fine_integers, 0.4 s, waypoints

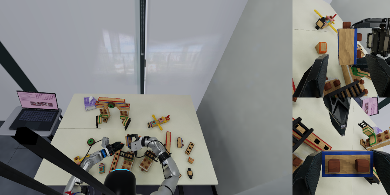R 350 10 144, 26 87 -41, 73 10 68, 63. L 339 57 140, 55 -82 -12, -57 -48 66, 51. Camera -62 -68 1000, 68 -4 -73, -3 -100 2
35045,956,14390,-11987,-21452,-15506,6312,33857,5722,14011,17994,-2287,10501,5123

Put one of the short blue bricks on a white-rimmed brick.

35036,997,14607,-11938,-21392,-15587,2190,35488,2504,13566,18455,-1905,10716,5000
